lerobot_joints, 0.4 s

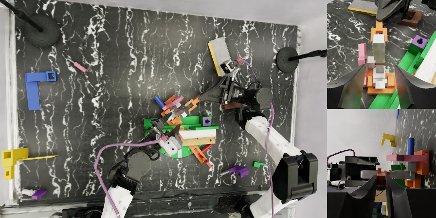R joints 7 140 80 60 -71 88, 466 -68 103, 19 98 0, 3 -1 -100, 13. L joints -27 99 41 48 24 5, 381 35 123, 61 -77 -16, -78 -62 0, 44. Camera 458 179 723, -6 -18 -98, 2 -98 18
{"right_j1.pos": 7.4, "right_j2.pos": 139.6, "right_j3.pos": 79.9, "right_j4.pos": 59.5, "right_j5.pos": -70.9, "right_j6.pos": 88.5, "right_grip.pos": 15, "left_j1.pos": -27.1, "left_j2.pos": 99.1, "left_j3.pos": 40.8, "left_j4.pos": 48.0, "left_j5.pos": 24.0, "left_j6.pos": 5.0, "left_grip.pos": 49}

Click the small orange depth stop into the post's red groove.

{"right_j1.pos": 8.1, "right_j2.pos": 141.7, "right_j3.pos": 78.1, "right_j4.pos": 63.0, "right_j5.pos": -69.6, "right_j6.pos": 88.9, "right_grip.pos": 0, "left_j1.pos": -27.1, "left_j2.pos": 99.1, "left_j3.pos": 40.8, "left_j4.pos": 48.1, "left_j5.pos": 24.1, "left_j6.pos": 5.1, "left_grip.pos": 49}
